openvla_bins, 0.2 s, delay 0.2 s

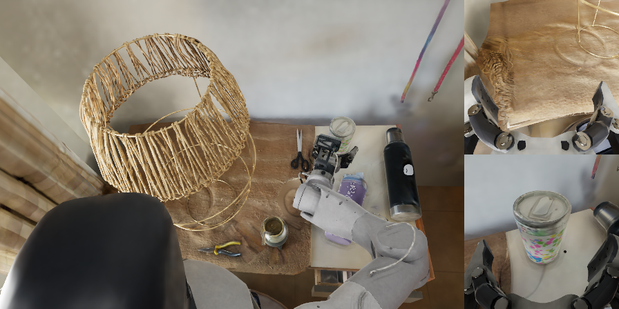R 352 -44 1103, 46 -76 47, 88 32 -34, 125. L -381 257 1018, 36 -66 65, 93 20 -32, 126. Camera 1086, -14 -50 -86

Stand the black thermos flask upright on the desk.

137 133 121 103 116 125 255 128 128 128 128 128 128 255
